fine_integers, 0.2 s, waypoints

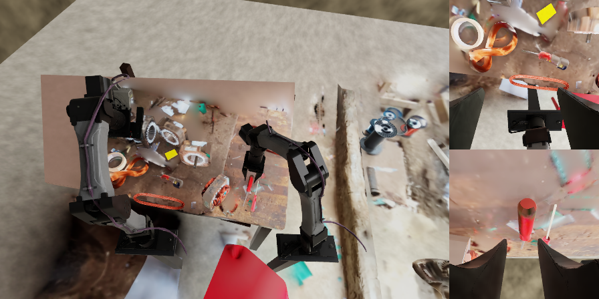R 265 -92 45, -16 4 -99, -22 -98 -1, 37. L 280 356 321, 50 1 -87, -1 -100 -1, 87. Camera -182 15 982, 53 1 -85, 3 -100 1
26498,-9152,4509,-30887,3400,2500,3707,27993,35606,32132,-30287,149,-8029,8700

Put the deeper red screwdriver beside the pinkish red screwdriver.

25798,-9524,2677,-30998,3819,2782,3728,28001,35602,32143,-30286,147,-8039,8700
